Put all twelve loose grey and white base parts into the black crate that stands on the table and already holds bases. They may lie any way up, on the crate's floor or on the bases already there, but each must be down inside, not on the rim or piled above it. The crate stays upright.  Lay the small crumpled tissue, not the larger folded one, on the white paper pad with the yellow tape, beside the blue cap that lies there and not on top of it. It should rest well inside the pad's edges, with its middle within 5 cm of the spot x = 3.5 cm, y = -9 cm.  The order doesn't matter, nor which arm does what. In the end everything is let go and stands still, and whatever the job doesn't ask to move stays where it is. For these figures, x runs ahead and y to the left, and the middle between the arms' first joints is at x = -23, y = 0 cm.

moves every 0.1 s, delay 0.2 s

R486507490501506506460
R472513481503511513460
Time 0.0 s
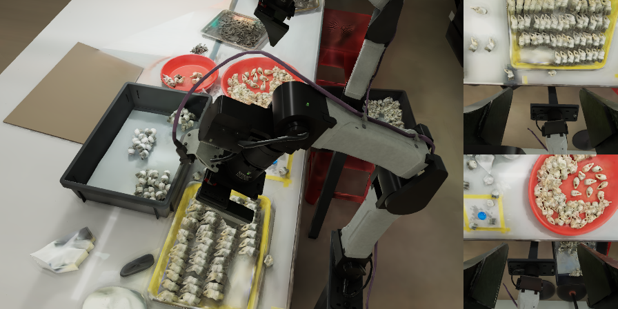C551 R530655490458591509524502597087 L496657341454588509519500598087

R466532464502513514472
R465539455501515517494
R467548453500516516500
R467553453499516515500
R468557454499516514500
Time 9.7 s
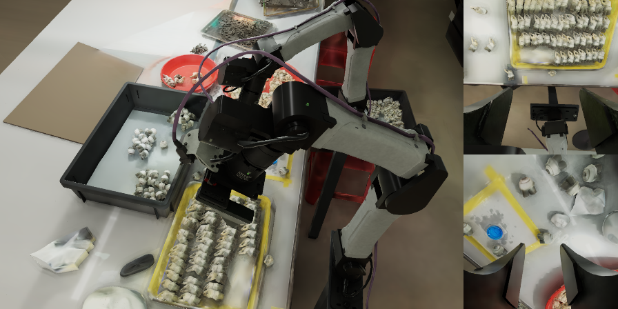C551 R517711443479595477426500567044 L496657341454588509519500598087

R549508496499496500500
R525500497
R512495497
R503493498498501502500
R503493498
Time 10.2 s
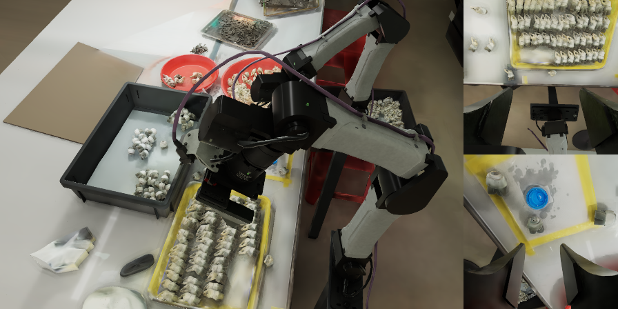C551 R532716442484596476421502561044 L496657341454588509519500598087

R504493498
R504493499
R505493499
R505496499
R505499499
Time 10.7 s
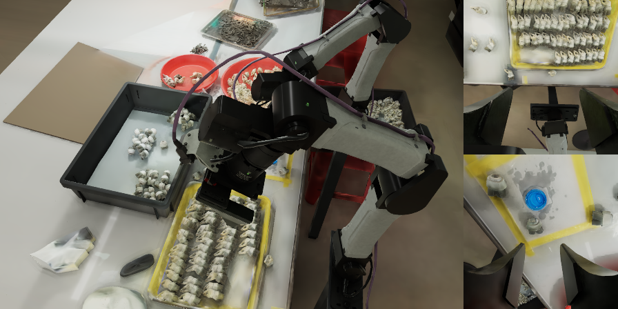C551 R531714442480595475422500562044 L496657341454588509519500598087

R506502500
R505502500
R505502500
R504501500
R503501500
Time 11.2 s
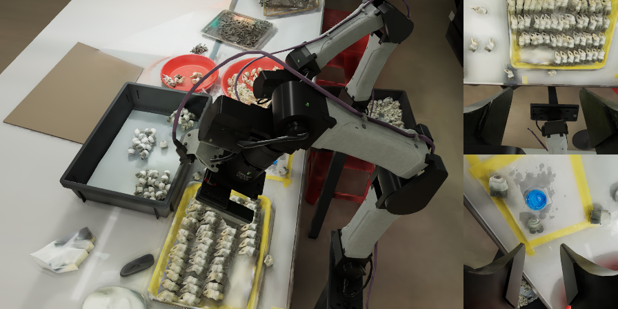C551 R532714441481595475422501562044 L496657341454588509519500598087

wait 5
R495507496499500503500
R491513492499501505500
R492520491499501505500
R487523491498501506500
R486523494499501505500
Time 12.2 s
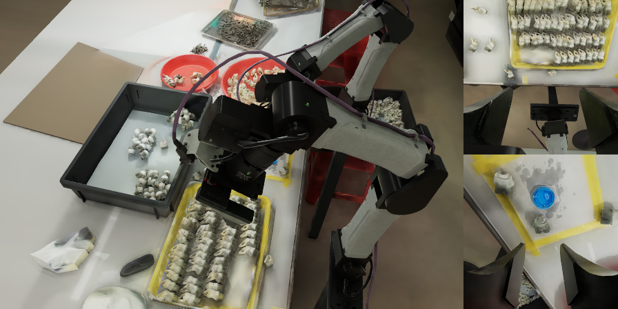C551 R535718440483595475421502562044 L496657341454588509519500598087

R487522496500501504500
R489516496500501503500
R492512498501500502500
R491507499
R491505499500501503500
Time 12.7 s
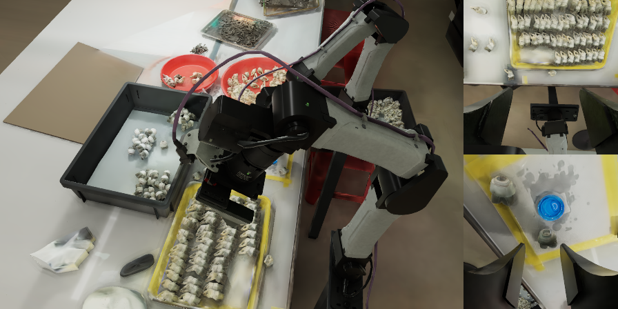C551 R536726439485596475421504562044 L496657341454588509519500598087

R490503499500501504500
R490503500500501504500
R490502499500501504500
R490502499500500504500
R491502500501501503500
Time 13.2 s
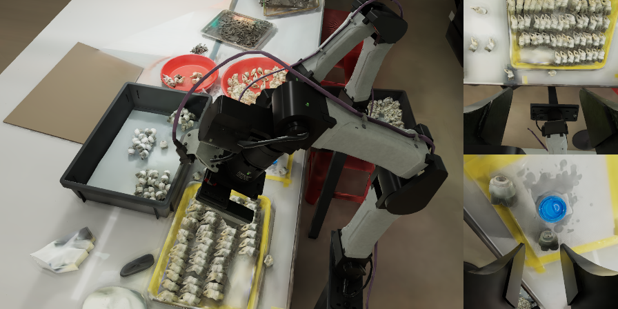C551 R536726439484595475421503562044 L496657341454588509519500598087

R494502501
R497501502
R498500502
R499500502
hold
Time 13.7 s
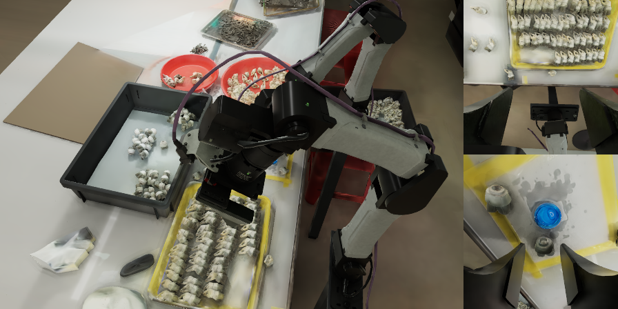C551 R534727439482595474422502562044 L496657341454588509519500598087

hold
hold
hold
hold
R500500500500499500468
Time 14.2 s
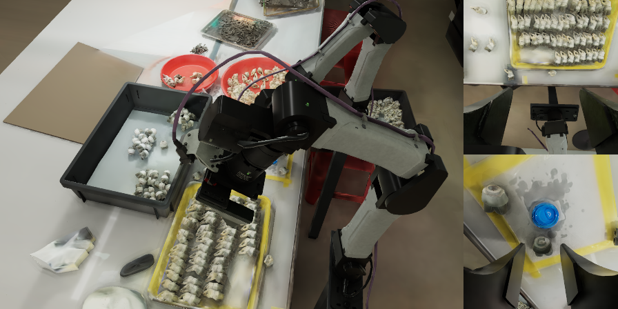C551 R533727439482595475422501562044 L496657341454588509519500598087

R501500500500499500468
R500500500500499500481
R500500500500499500490
R500500500500499500490
R500500500500500500490
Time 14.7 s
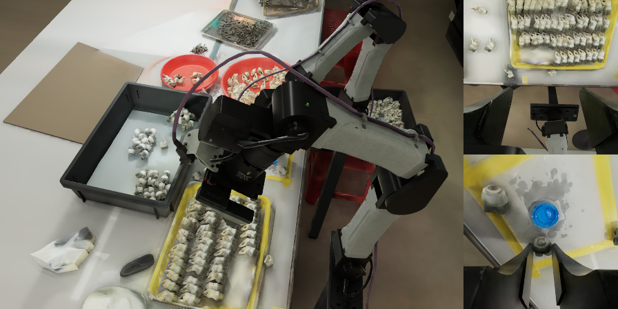C551 R533726439482595476422501562023 L496657341454589509519500598087

R497489504500500498490
R492478508500500495490
R473462511499508495490
R455451514497515495490
R438446514494525500490
R431446513492532502490
R428449513490540506490
R425452515490547510490
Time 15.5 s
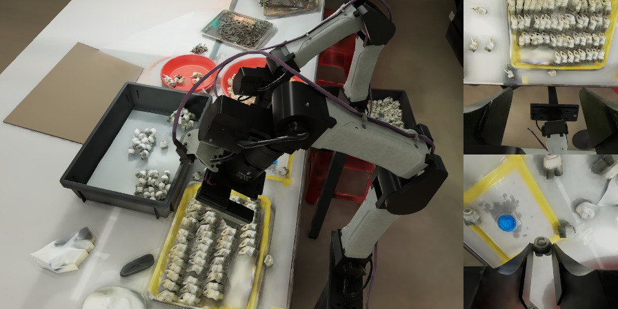C551 R509707444470593477439500579023 L496657341454589509519500598087

R424458520493549511490
R421462524495549511490
R413471526497548513490
R412479528499548514490
R413498526499544515490
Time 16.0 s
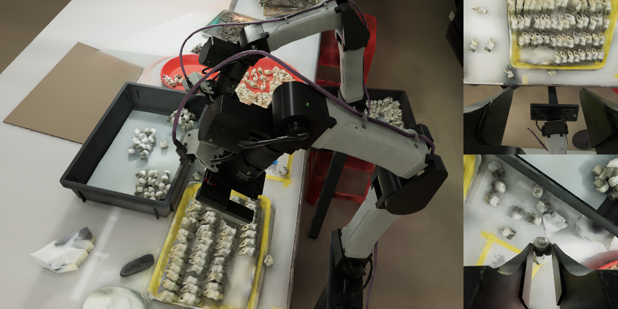C551 R478694448448585493488501599023 L496657341454589509519500598087

R413511525500540517490
R424531521500533516490
R429543517500527517490
R447544513500518513490
R457539509500511511490
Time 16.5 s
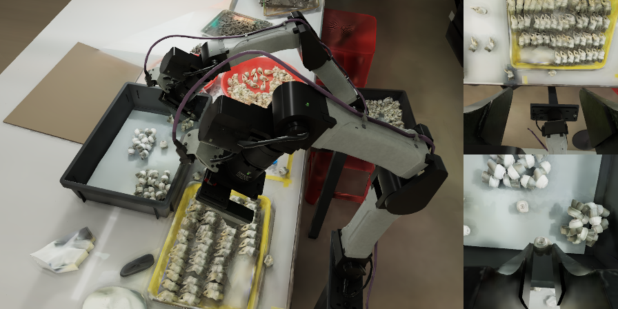C551 R453710453442579516527500596023 L496657341454589509519500598087

R471523507500506508490
R478512506500504507490
R482498506500503507490
R484495506500503507490
R486496507500503506490
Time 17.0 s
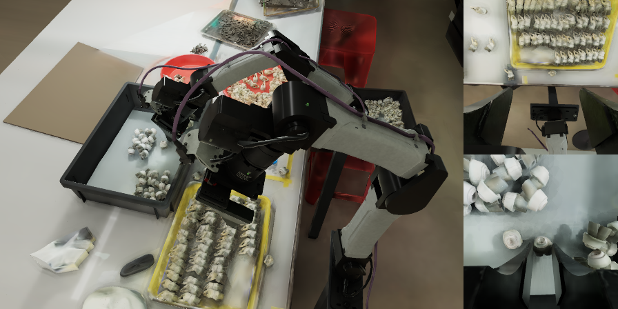C551 R449723453442579519530500595023 L496657341454589509519500598087

R486496507500503506490
R488497507501503505490
R489497507501503504490
R490498507501503504490
R492496506500502503490
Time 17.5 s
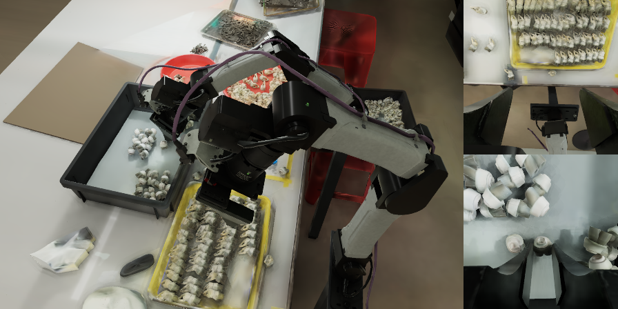C551 R448723453440578519531500595023 L496657341454589509519500598087

R494496505500502503490
R496496503
R498497501
R499498499
hold
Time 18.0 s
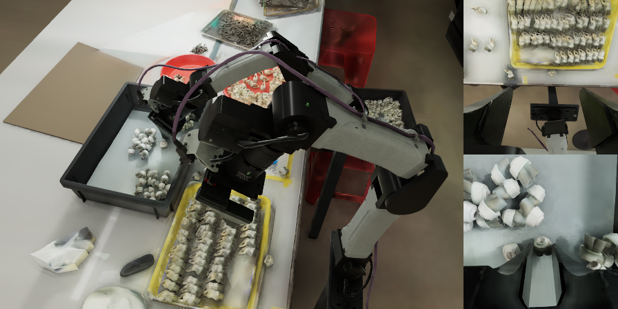C551 R446722455438576521533501594023 L496657341454589509519500598087

hold
hold
hold
R501500499500500499514
R501500499500500499511
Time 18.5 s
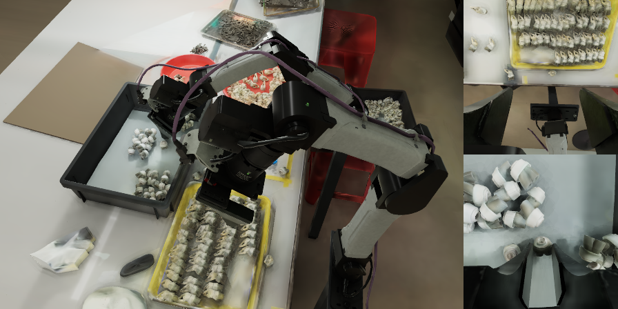C551 R446722455438576521533501594024 L496657341454589509519500598087

R501500499500500499508
R503503499
R504504500
R503504500
R505495500
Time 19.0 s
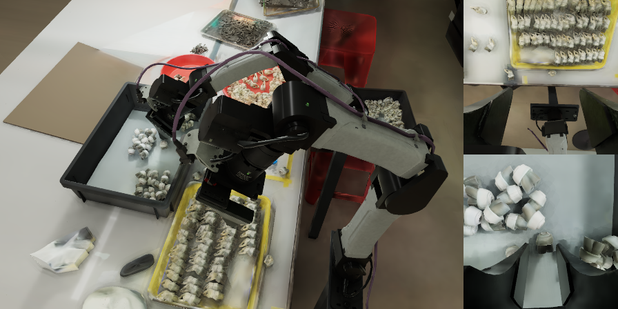C551 R445721454437575521533501594034 L496657341454589509519500598087

R507486500500499497500
R517463497500497497517
R527441495500494497517
R541423492499488500510
R549405489498483505500
R562414487498478506500
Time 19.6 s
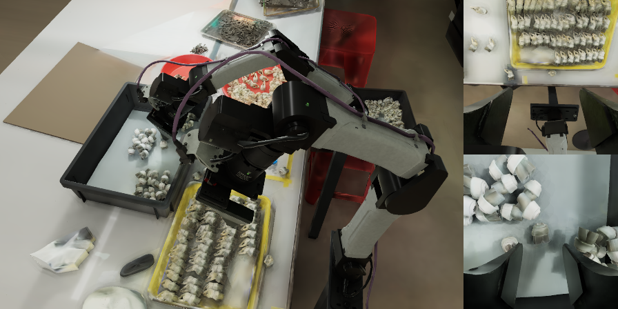C551 R450716455442578521532498595050 L496657341454589509519500598087

R568433484498476505500
R572470483498475500500
R570493481497474498500
R563515481497476498500
R556525482497478500500
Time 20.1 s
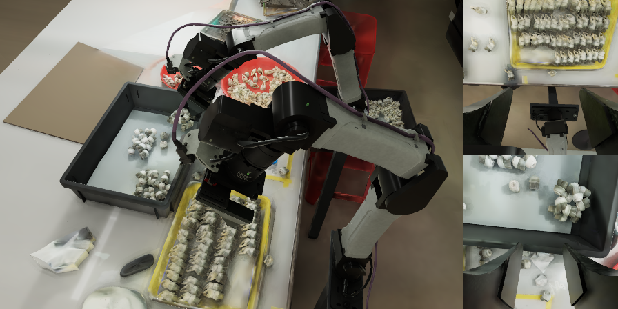C551 R477694455438578508513499599050 L496657341454589509519500598087

R546530483497483503500
R538532484497487505500
R533527486497490503500
R530521489497493501500
R516505490497494503500
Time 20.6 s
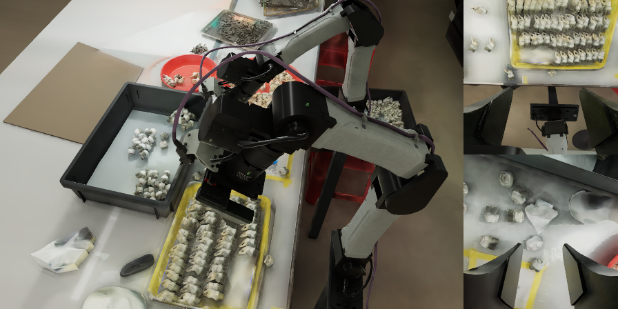C551 R501715454448586501499498600050 L496657341454589509519500598087

R507494490496494505500
R501488489496494507500
R501488490496495507500
R503490490496495505500
R503491490497494505500
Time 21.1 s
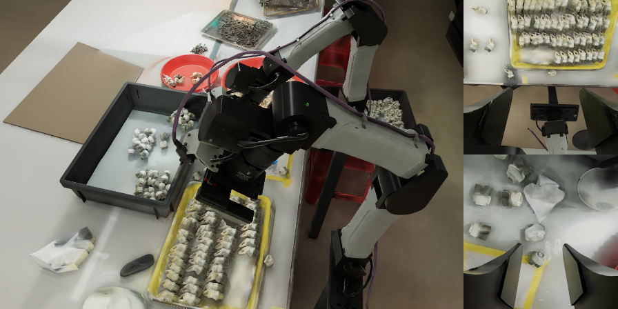C551 R503717453448585500498499600050 L496657341454589509519500598087

R502491491497495504500
R501494494498496503500
R500498497
hold
R501502500
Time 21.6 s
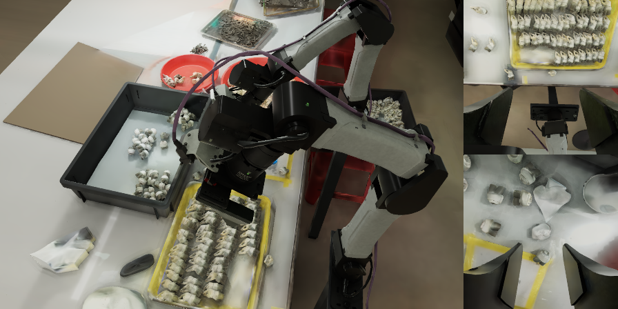C551 R503714451444583495493501600050 L496657341454589509519500598087

hold
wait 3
R494506500500501502500
R487511498499501504500
R487520498500501503500
R489528498
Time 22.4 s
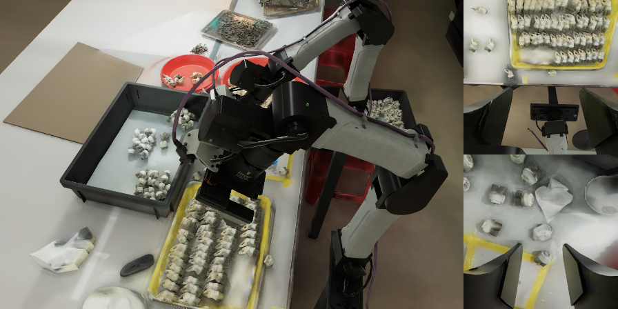C551 R503715451443582495493502600050 L496657341454589509519500598087

R495532500
R498531501501501497500
R500524501501501497500
R501520502501501496500
R503515502501501497500
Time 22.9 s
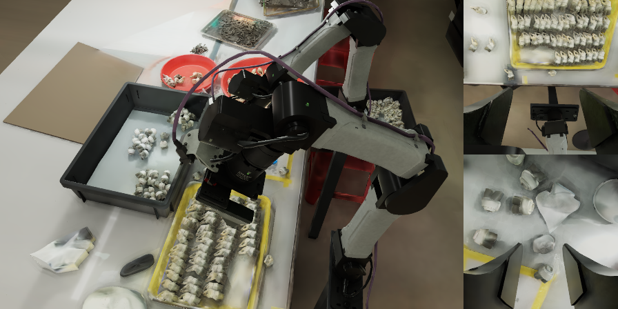C551 R501723450443582494493502600050 L496657341454589509519500598087

R502513502501501497500
R502511502501501497500
R502510502501501497500
R502511502501501497500
R502511502501501497500
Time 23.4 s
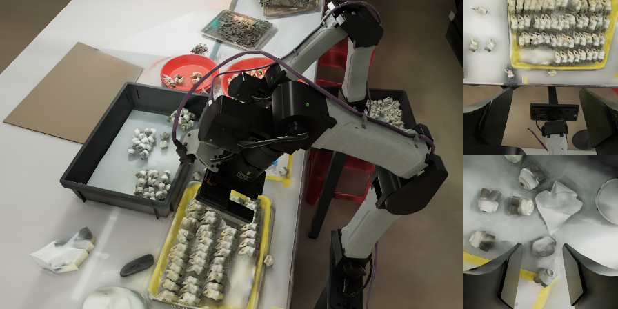C551 R501725450443582494493502600050 L496657341454589509519500598087

R502509502
R501505502
hold
hold
hold
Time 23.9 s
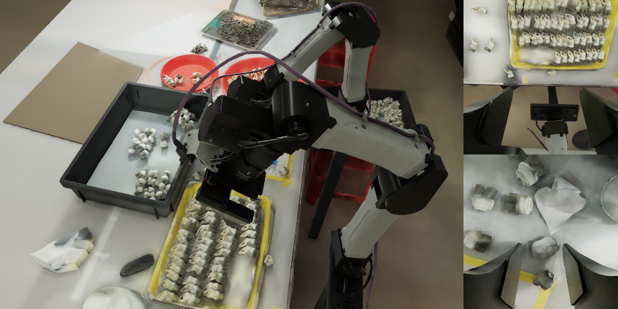C551 R502727450445583495493501600050 L496657341454589509519500598087

R500500501500501500462
R500500501500501500462
R499500501500501500478
R500500501500501500489
R500500501500500500489
R499500500500500500489
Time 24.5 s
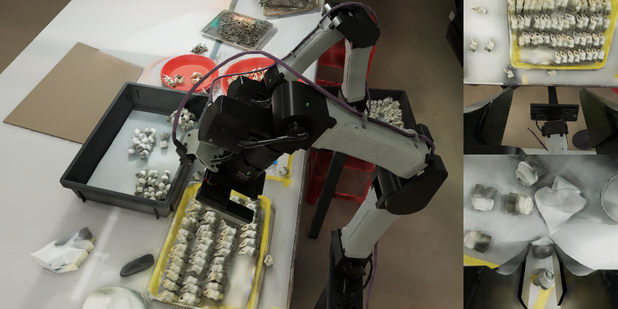C551 R502727450445583495493501600024 L496657341454589509519500598087

R505487502500505499490
R511474503500510497490
R527467503500525499490
R541460501500538502490
R547470493500539506490
R553490492499537505490
R542515497501524500490
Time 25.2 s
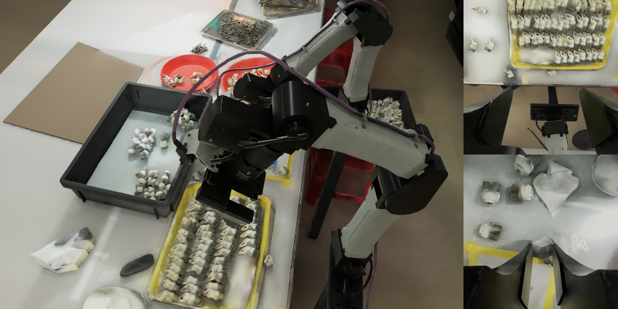C551 R510717446442581506516505599024 L496657341454589509519500598087

R527526501502514499490
R516523507503507498490
R511520508504503497490
R505511506503501498490
R501503504
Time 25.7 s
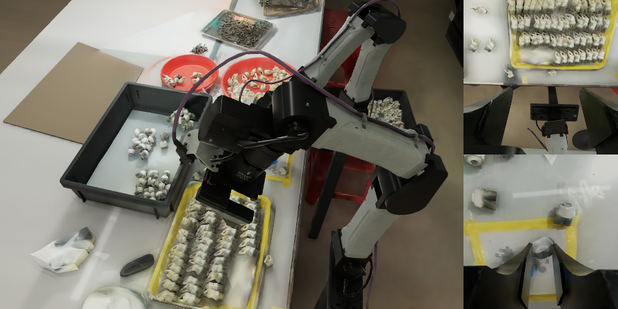C551 R523726443447583516532503595024 L496657341454589509519500598087

R500500503
R501499504
R501499504
R501500504
R501500504
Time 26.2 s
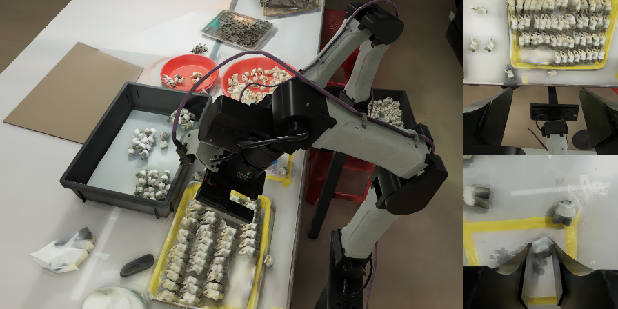C551 R522727443447583516532502595024 L496657341454589509519500598087

R501500504
R502500503
R501500502
hold
hold
hold
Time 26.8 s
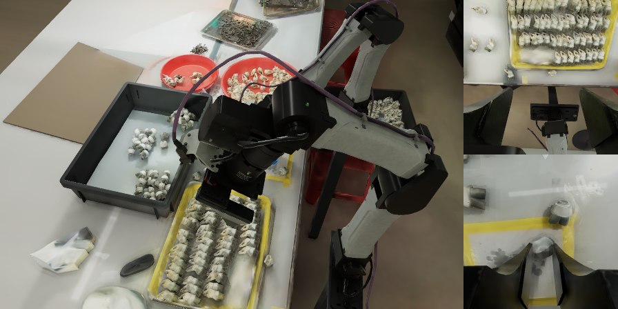C551 R523727444447583518533501594024 L496657341454589509519500598087

R501499500500500500520
R501499500500500500520
R501499500500500500515
hold
hold
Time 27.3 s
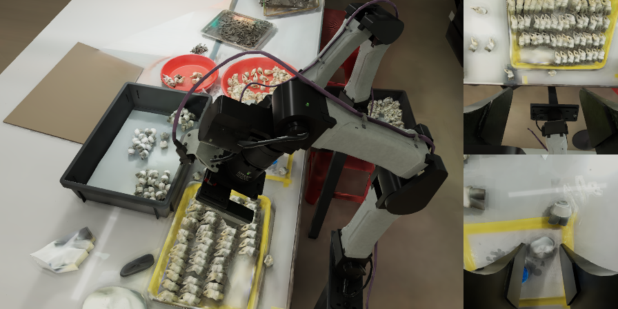C551 R523727444447583518533501594043 L496657341454589509519500598087

hold
R501495500
R502491499
R504484500
R506478500501500499500
R506473499501499498500
R505470497501498498500
R511475479499484496500
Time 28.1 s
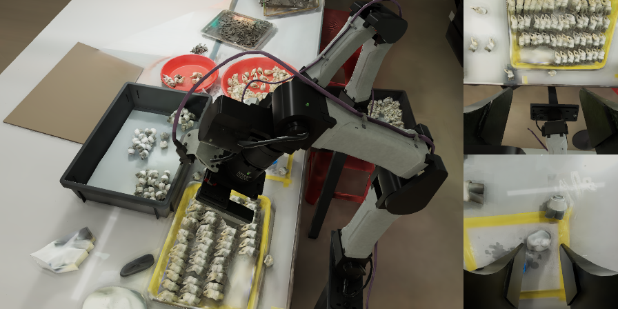C551 R525722445448584518532499595043 L496657341454589509519500598087

R520481463499469494500
R527488454499451491500
R529491452498440489500
R527492457498442488500
R528492459498447489500
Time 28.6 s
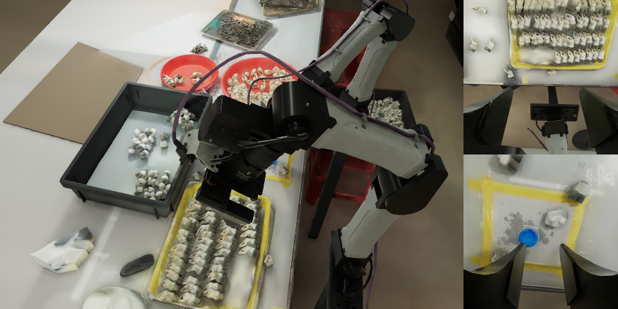C551 R531718434451587498489497599043 L496657341454589509519500598087

R521489461497464493500
R514485462496479497500
R507486472495490498500
R503489481496495498500
R501493489496498497500
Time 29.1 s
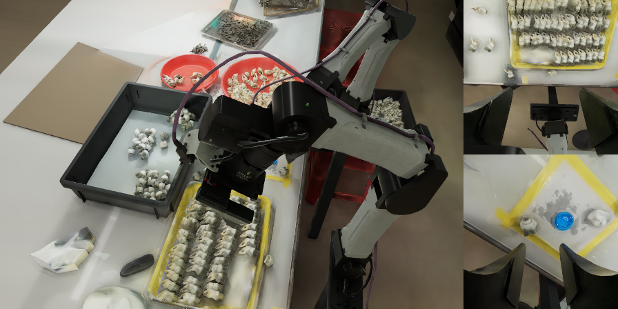C551 R537716425459590483455497589043 L496657341454589509519500598087

R500494490496498497500
R500494490496498498500
R500494490496498498500
R500495491496498498500
R501498494497499498500
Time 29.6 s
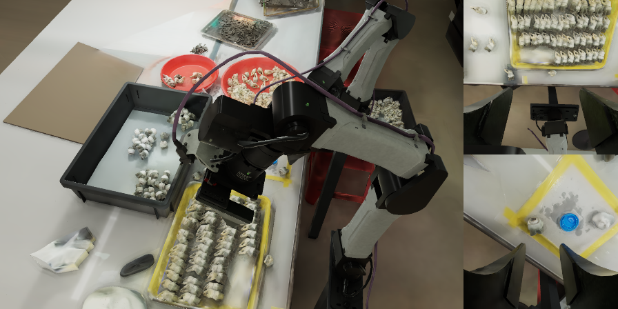C551 R536715424460590482455498589043 L496657341454589509519500598087

R501500497
hold
hold
hold
hold
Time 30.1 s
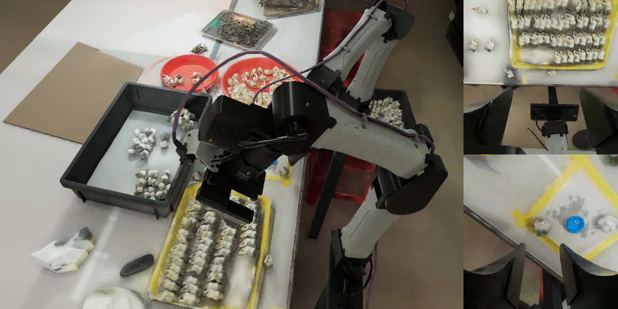C551 R537714422462590479453501588043 L496657341454589509519500598087

hold
R493505495499500503500
R487510490497500505500
R486518490497500505500
R487524492497500505500
R493527497498501503500
R498528501500500501500
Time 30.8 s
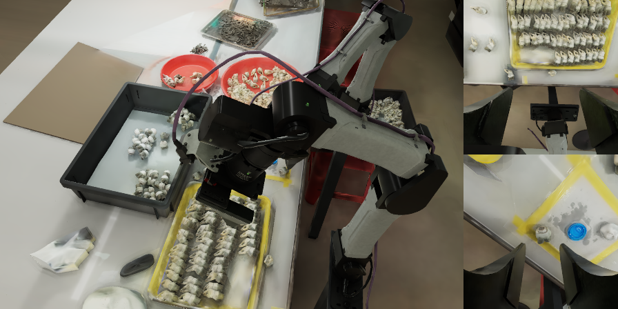C551 R534718420461589478453501588043 L496657341454589509519500598087

R501522502500500500500
R503518503501500500500
R503513503
R502510503
R502509503
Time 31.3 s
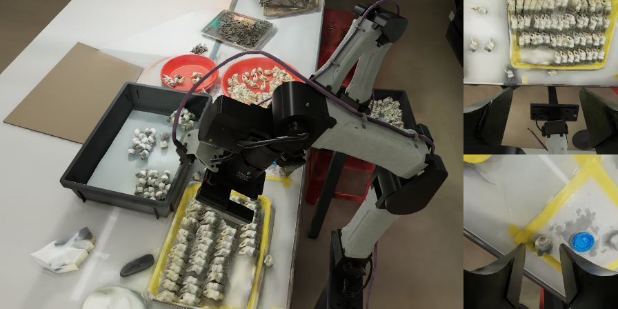C551 R534724420462590479453501588043 L496657341454589509519500598087

R502509503
R502509503
R502509504
R502507503
R500503501
hold
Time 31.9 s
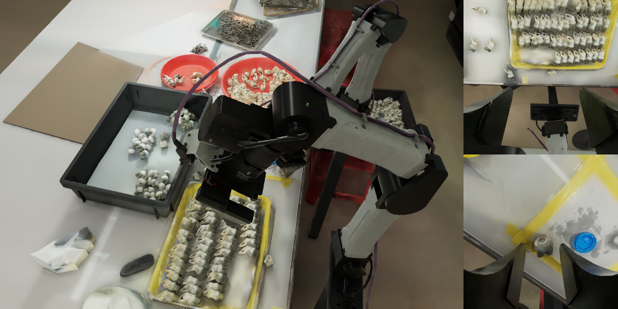C551 R535726421463591479453501588043 L496657341454589509519500598087

hold
hold
hold
hold
R501500501500500500469
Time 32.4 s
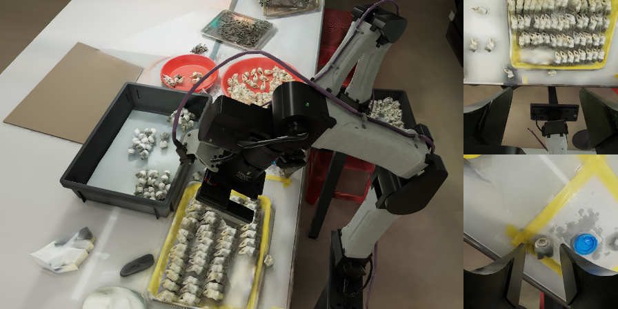C551 R535726420462590479453501588043 L496657341454589509519500598087

R500500501500500500469
R500500501500500500482
R500500500500500500491
R500500500500500500491
R500500500500500500491
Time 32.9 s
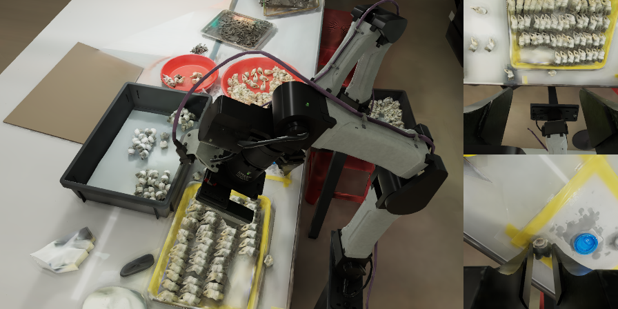C551 R535726420462590479453501588023 L496657341454589509519500598087

R498490505502500498490
R495479509503499496490
R480463514503501496490
R464449517502504496490
R446442516500509501490
R440444515499513503490
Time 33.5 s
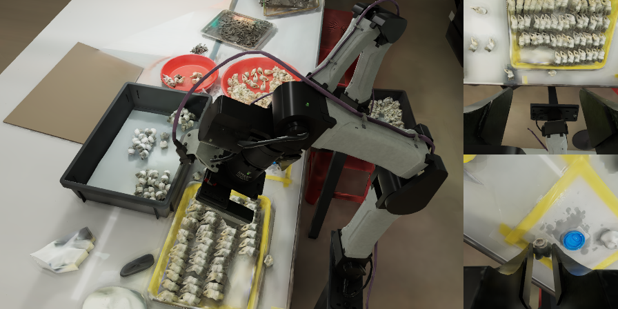C551 R528718424461590482457500590023 L496657341454589509519500598087

R438452516499516504490
R435456517499518505490
R431460519499522507490
R427463522500525508490
R426472525501527508490
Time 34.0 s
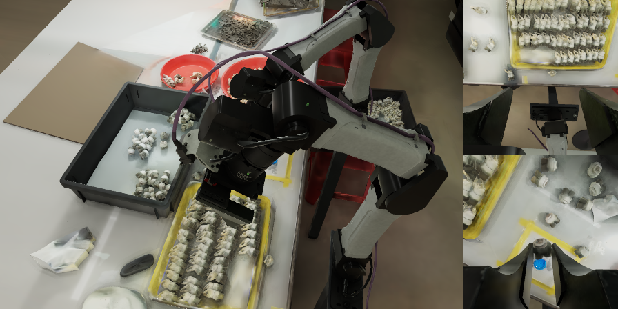C551 R500698427448584485475502597023 L496657341454589509519500598087

R425478527502528507490
R423490526502527507490
R421499525502526507490
R424514524501524508490
R427525522501522510490
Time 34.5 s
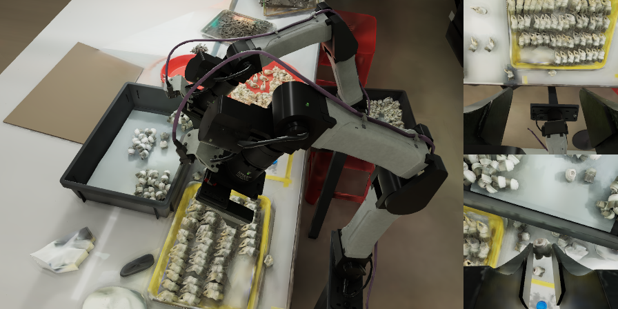C551 R467692432436577501505502600023 L496657341454589509519500598087

R438539520501518509490
R442545516500515511490
R455541512500510510490
R465535510500507509490
R477521508501505507490
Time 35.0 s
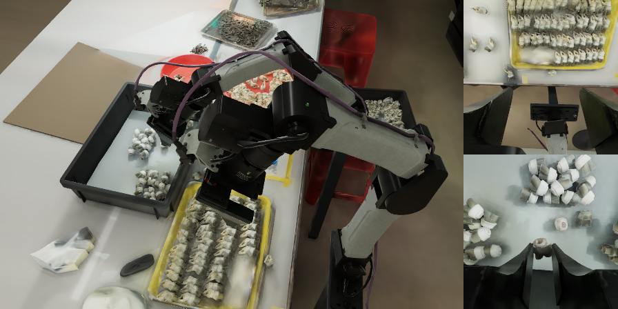C551 R447714436436575514522501598023 L496657341454589509519500598087

R485514508501505505490
R489506509501504504490
R492505509501504503490
R494505509502504502490
R495506509502504502490
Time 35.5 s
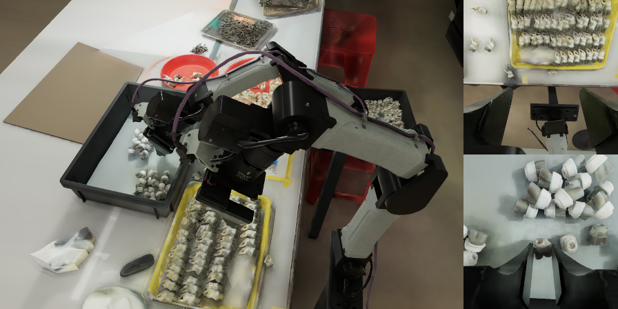C551 R443720436434573514523502597023 L496657341454589509519500598087

R495506509502504501490
R495506510502504501490
R496505509501504501490
R496501506501503501490
R496497503
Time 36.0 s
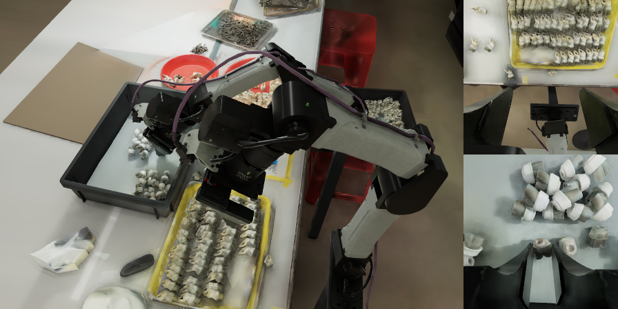C551 R443723438434573516525501597023 L496657341454589509519500598087

R498497500
R498497499
R498497498
R498497498
R499497499
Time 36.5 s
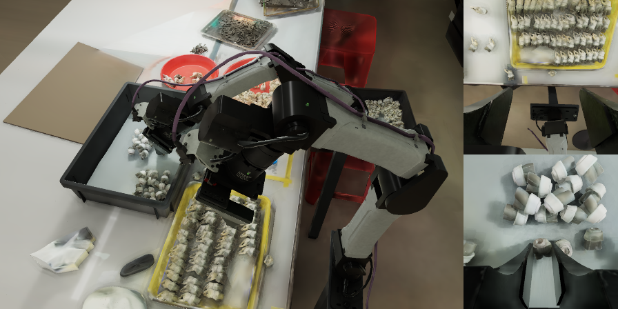C551 R443723439434573518527500596023 L496657341454589509519500598087

R500498499
R500497499
R500498499
R501498499
hold
R502500499
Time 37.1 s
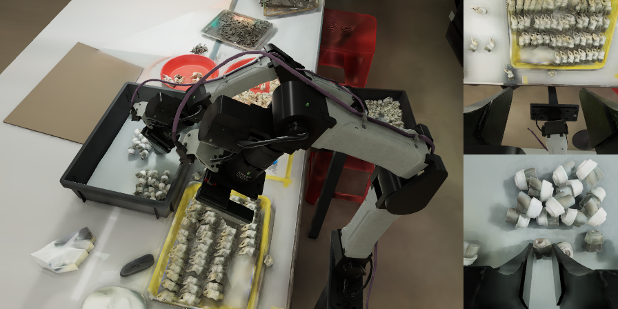C551 R442722439433572518527501596023 L496657341454589509519500598087

hold
R502500499
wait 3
R502500499500500500514
R502500500500500500512
R502501500500500500509
R502501500
hold
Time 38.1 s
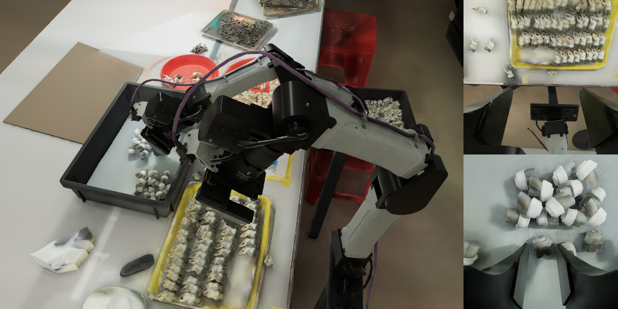C551 R442722439433572518527501596034 L496657341454589509519500598087

hold
R502490500500500500500
R502478500500500500500
R517455502499500498510
R531432505499501497510
